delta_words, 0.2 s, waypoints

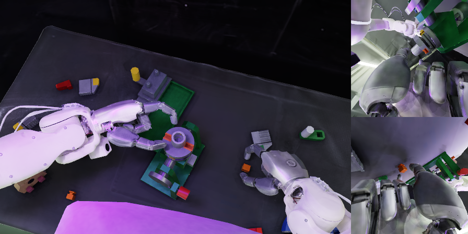R 188 772 189, -48 86 17, -34 0 -94, 38, tips -47 -70 201, -43 -115 201, -21 -75 99, -2 -79 92, 15 -87 82. L -20 610 224, 87 27 -41, 42 0 91, 45, tips -51 70 199, -49 125 200, -20 75 102, 0 77 96, 19 83 84. Camera 796, 0 92 40, 100 0 0

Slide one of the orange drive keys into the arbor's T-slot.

R left 1 down 3 tipaway 0 open 2t500500500i500501500l500500500 L right 0 tipaway 0 open 2t500500500i500500500m500500500r500500500
